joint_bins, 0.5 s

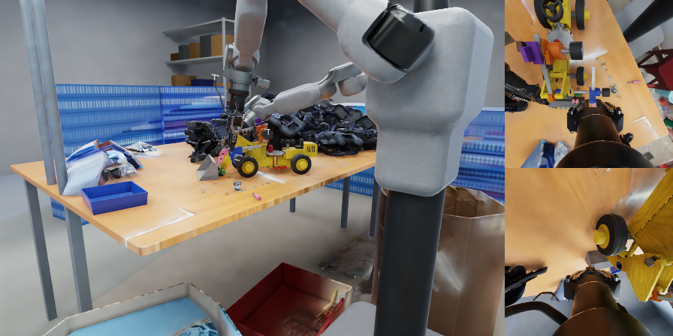R joints 21 75 -76 39 -96 16 47, 701 77 54, 19 80 -57, -89 39 25, 0. L joints 110 77 -64 -88 -47 10 57, 524 132 112, 8 13 -99, -85 53 0, 20. Camera -249 853 295, 67 -71 -23, -73 -68 0

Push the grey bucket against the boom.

128 128 128 128 128 128 128 0 130 123 123 127 134 129 130 0
